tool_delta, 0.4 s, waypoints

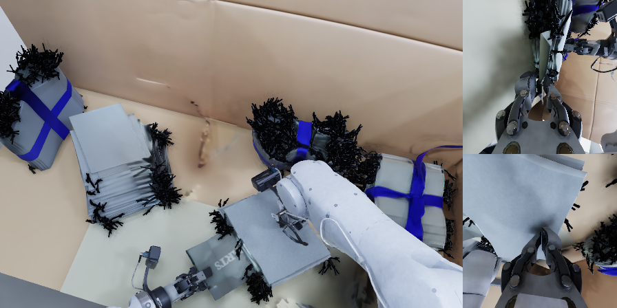R 150 930 252, 0 100 0, 85 0 53, 0. L -61 959 131, 79 33 51, 30 -94 14, 9. Camera 1028, 0 90 43, 100 0 0

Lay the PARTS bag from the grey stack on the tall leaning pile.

R500499502 L500480443501500500491
